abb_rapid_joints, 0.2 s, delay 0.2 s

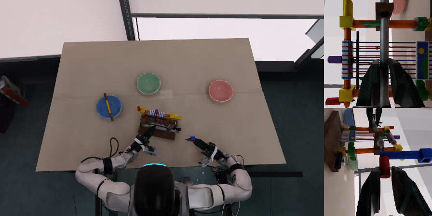R joints -18 -67 40 19 -60 -41 -74, 240 -163 117, 50 84 20, -13 -15 98, 14. L joints -52 66 -80 -34 27 31 25, 298 22 135, 74 -68 -1, -1 0 -100, 12. Camera -1 -8 1077, 39 -1 -92, -1 -100 0
T_ROB_R: MoveAbsJ [-18.0,-67.5,39.9,18.8,-59.8,-41.1,-74.2], vmax, fine, tool0;
T_ROB_R: g_MoveTo 13.7;
T_ROB_L: MoveAbsJ [-51.5,66.5,-79.9,-33.8,27.4,31.3,25.1], vmax, fine, tool0;
T_ROB_L: g_MoveTo 11.7;

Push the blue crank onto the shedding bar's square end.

T_ROB_R: g_MoveTo 0.5;
T_ROB_L: MoveAbsJ [-51.4,68.5,-79.4,-33.0,26.2,28.5,26.4], vmax, fine, tool0;
T_ROB_L: g_MoveTo 0.0;
